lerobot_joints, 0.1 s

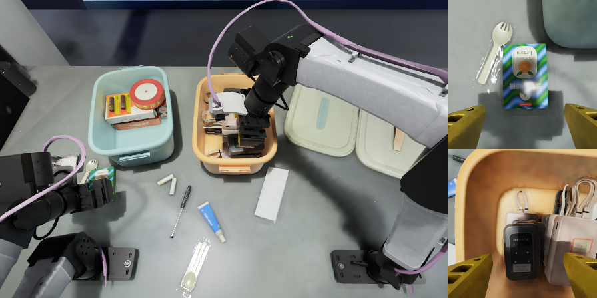R joints 42 116 107 -67 -12 -53, 304 -15 159, 3 31 -95, 99 11 6, 72. L joints 11 32 21 -50 -1 -1, 160 372 74, 47 10 -88, 21 -98 0, 82. Camera -8 23 608, 49 1 -87, 1 -100 0
{"right_j1.pos": 42.2, "right_j2.pos": 116.1, "right_j3.pos": 106.8, "right_j4.pos": -67.1, "right_j5.pos": -12.4, "right_j6.pos": -53.2, "right_grip.pos": 77, "left_j1.pos": 10.6, "left_j2.pos": 32.4, "left_j3.pos": 21.0, "left_j4.pos": -49.9, "left_j5.pos": -1.0, "left_j6.pos": -1.4, "left_grip.pos": 87}

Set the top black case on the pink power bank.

{"right_j1.pos": 42.3, "right_j2.pos": 116.2, "right_j3.pos": 106.3, "right_j4.pos": -66.7, "right_j5.pos": -12.4, "right_j6.pos": -53.0, "right_grip.pos": 76, "left_j1.pos": 10.6, "left_j2.pos": 32.4, "left_j3.pos": 21.0, "left_j4.pos": -49.9, "left_j5.pos": -1.0, "left_j6.pos": -1.4, "left_grip.pos": 86}
